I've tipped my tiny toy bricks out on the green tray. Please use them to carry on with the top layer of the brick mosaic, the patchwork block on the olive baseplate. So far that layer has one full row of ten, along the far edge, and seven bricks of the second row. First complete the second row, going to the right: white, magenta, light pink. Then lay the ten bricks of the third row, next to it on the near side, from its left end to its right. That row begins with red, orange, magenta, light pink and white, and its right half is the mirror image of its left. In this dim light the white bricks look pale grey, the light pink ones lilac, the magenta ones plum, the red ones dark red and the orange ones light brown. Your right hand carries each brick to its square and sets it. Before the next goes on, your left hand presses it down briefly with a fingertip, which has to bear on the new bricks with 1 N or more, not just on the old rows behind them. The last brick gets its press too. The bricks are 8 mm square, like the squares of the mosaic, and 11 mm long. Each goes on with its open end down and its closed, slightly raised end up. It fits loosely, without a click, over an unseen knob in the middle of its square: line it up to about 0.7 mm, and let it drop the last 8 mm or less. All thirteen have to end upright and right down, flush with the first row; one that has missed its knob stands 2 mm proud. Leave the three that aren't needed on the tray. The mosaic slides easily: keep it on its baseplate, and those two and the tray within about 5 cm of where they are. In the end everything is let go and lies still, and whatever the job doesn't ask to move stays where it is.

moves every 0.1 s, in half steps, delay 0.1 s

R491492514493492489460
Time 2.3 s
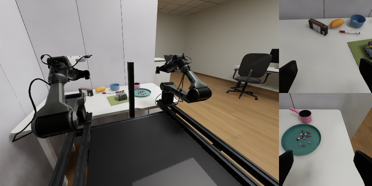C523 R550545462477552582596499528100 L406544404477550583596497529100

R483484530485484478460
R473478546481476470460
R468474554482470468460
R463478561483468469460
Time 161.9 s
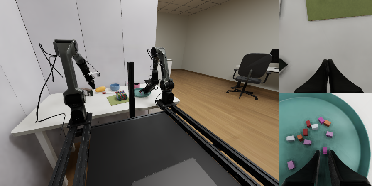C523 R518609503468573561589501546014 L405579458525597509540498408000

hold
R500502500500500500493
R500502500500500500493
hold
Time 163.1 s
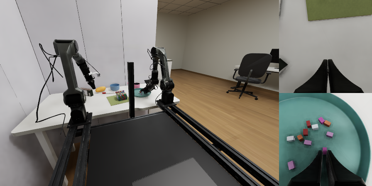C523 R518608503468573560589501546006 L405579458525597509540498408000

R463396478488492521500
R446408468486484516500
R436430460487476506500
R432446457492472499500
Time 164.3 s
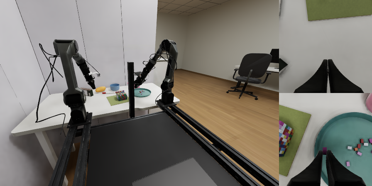C523 R492587486456582536568505573006 L405579458525597509540498408000

R431484461515480482500
R430486463517482483500
R430488465521484484500
R428490464525486483500
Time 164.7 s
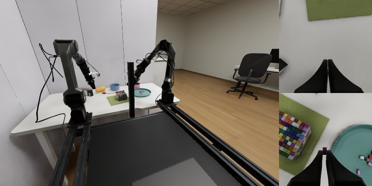C523 R480586479460584536558493581006 L405579458525597509540498408000

R433492468524488485500
R435492473529492489500
R442492479531494490500
R447492481530498494500
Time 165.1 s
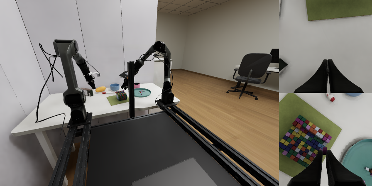C523 R469587473464583542549479584006 L405579458525597509540498408000

R465488492520500497500
R472490496522502499500
R475492500523502502500
R473492497525502502500
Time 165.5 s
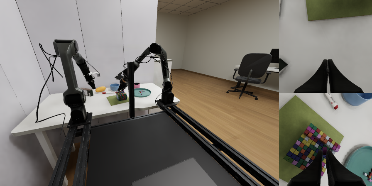C523 R462588470467578553546464581006 L405579458525597509540498408000

R473490497523500502500
R479486499518500502500
R487484502528468474500
R492484504540436446500
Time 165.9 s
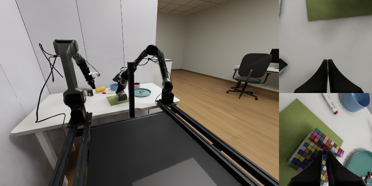C523 R459589469468573560545456578006 L405579458525597509540498408000

R494484504551412422500
R494484504553402415500
R496484505554400413500
R497484503552400412500
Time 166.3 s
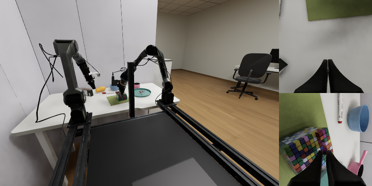C523 R459590469468572562482431570006 L405579458525597509540498408000

R497486503553400411500
R496486505553400411500
R496484505552400412500
R497486503552402412500
